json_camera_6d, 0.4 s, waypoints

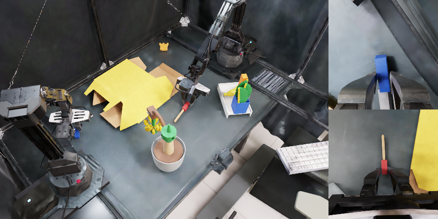R 105 -24 1177, -26 85 45, -82 -44 36, 18. L -368 88 1083, 1 64 77, -100 7 -5, 18. Camera 918, 0 -63 -78
{"right": {"position": [0.105, -0.024, 1.177], "rotation": [-0.511, 0.279, -0.813, -0.821, -0.441, 0.364], "gripper": 0.018}, "left": {"position": [-0.368, 0.088, 1.083], "rotation": [0.083, 0.767, -0.636, -0.997, 0.069, -0.047], "gripper": 0.018}}

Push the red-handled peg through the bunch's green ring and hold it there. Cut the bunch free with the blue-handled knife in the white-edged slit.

{"right": {"position": [0.090, -0.041, 1.048], "rotation": [-0.698, 0.171, -0.696, -0.644, -0.575, 0.504], "gripper": 0.000}, "left": {"position": [-0.286, 0.023, 1.007], "rotation": [-0.337, 0.721, -0.605, -0.941, -0.247, 0.230], "gripper": 0.000}}
